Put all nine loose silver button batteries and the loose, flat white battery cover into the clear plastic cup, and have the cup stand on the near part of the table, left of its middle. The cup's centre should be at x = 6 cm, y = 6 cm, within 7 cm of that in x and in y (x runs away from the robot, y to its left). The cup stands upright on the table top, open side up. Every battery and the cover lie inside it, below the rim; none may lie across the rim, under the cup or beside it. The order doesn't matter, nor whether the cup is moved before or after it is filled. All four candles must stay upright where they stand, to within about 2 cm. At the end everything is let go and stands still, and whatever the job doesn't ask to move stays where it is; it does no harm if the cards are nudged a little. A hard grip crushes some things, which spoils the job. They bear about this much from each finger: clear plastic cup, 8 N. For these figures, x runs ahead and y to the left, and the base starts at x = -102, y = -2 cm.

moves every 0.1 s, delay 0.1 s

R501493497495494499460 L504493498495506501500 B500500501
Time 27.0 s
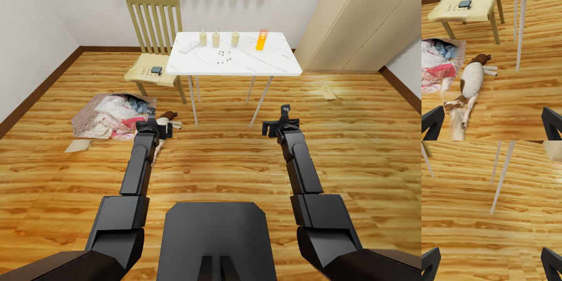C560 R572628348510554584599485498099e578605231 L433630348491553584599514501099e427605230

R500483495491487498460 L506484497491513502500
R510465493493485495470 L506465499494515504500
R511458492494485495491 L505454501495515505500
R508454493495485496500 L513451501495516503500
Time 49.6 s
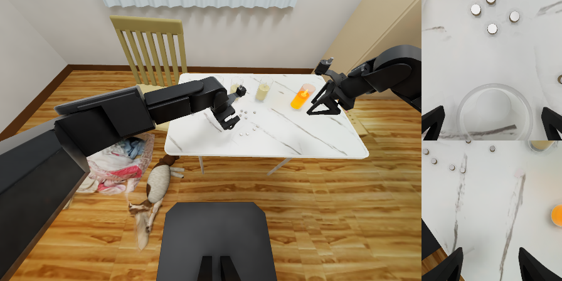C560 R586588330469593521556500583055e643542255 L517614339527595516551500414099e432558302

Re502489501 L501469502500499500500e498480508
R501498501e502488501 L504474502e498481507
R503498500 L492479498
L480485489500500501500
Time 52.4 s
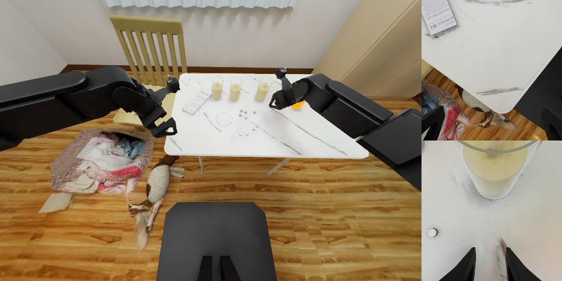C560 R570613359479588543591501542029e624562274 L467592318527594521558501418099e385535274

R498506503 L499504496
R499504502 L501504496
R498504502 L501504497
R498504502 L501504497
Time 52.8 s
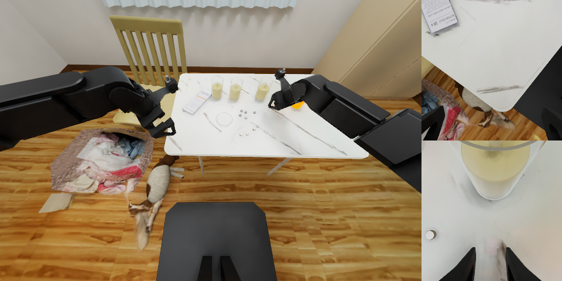C560 R570614359480588542591501542029e624563275 L467592318527594521558501419099e384535273

R498503501 L501504497
L500503498
L500502499
hold
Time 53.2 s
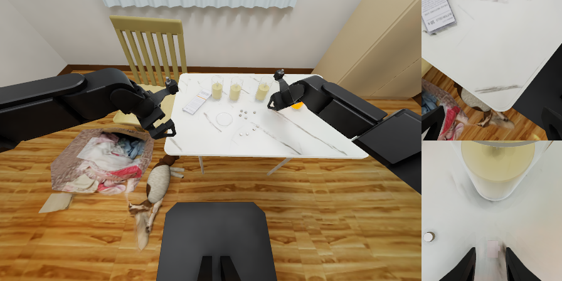C560 R570615360480588542590500543029e623563275 L467593317527594520558500418099e384536273

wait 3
R500503500
R501506500
R501507499
R501509498
R500508498
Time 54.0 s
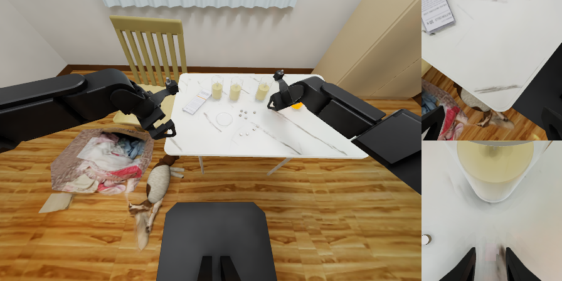C560 R570616360480588543590500543029e623563275 L467593317528594520558500418099e384536273

R500509497
R501508498
R501509497
R500509497
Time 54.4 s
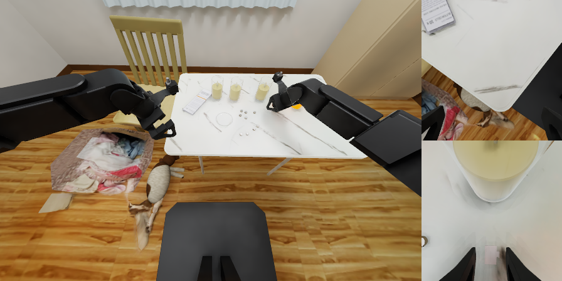C560 R570618360480588543590500543029e623564275 L467593317528594520558500418099e384536273

R500508497
R500507498
R500506498
R500504497
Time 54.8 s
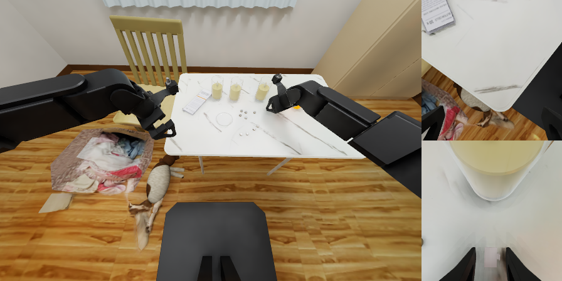C560 R570619360480588543590500543029e622565275 L467593317528594520558500418099e384536273

R500503497
R500503497
R500503497
R500502498
R500502498
R500502498
R500502498500499501495
R500502498500499501495
R502502498499501500493
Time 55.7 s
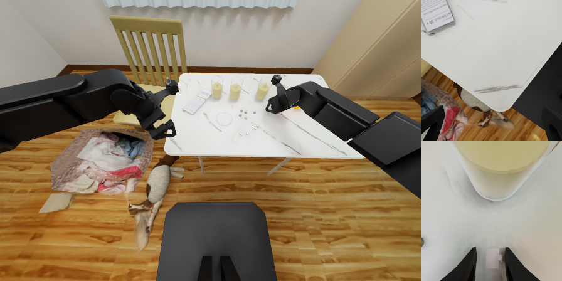C560 R569620360479588543590500544026e622565275 L467593317528594520558500418099e384536273

R503502498499501500493
R502501498499500500493
R502501499500500500493
R502501499500501500493
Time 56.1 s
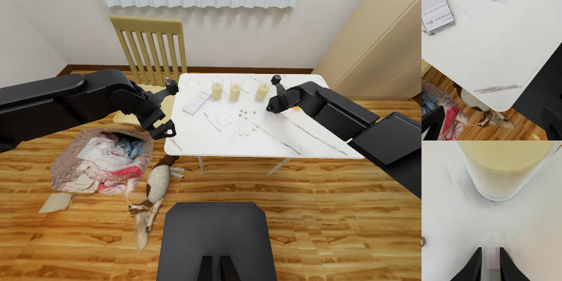C560 R569620360479588543590500544016e622565275 L467593317528594520558500418099e384536273

R502501499499501500495
hold
hold
R502495500
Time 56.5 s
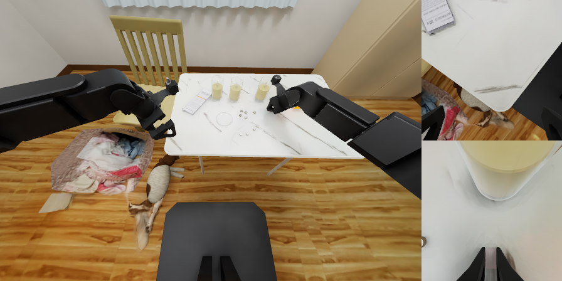C560 R569620360479588543590500544011e622565275 L467593317528594520558500418099e384536273

R501490500
R499480499
R496470499
R489465498504498501500
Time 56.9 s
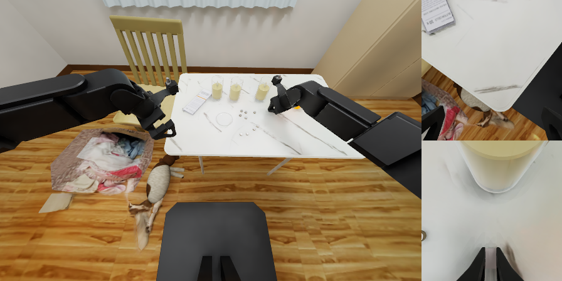C560 R570619358481590539591501542011e623565275 L467593317528594520558500418099e384536273

R482465496504498501500
R483469498504498501500
R487474502505497501500
R492479503505498501500
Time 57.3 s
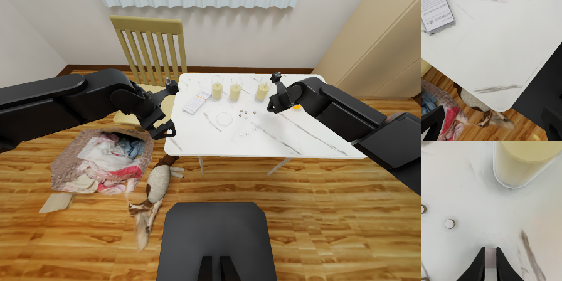C560 R565614354480590538590502543011e623564274 L467593317528594520558500418099e384536273

R493480503504499501500
R495482504504499500500
R496484505504499500500
R498485506504499500500
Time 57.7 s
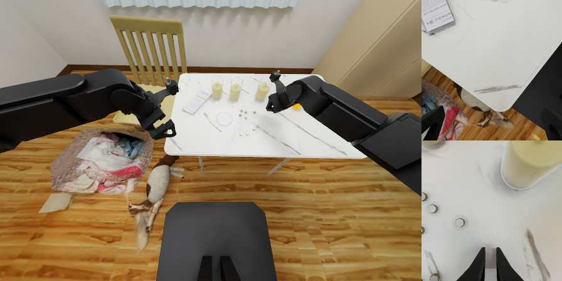C560 R564612353480590538590502543011e623564274 L467593317528594520558500418099e384536273

R498485506504499500500
R498485506504499500500
R498485506504499500500
R499488506504499500500
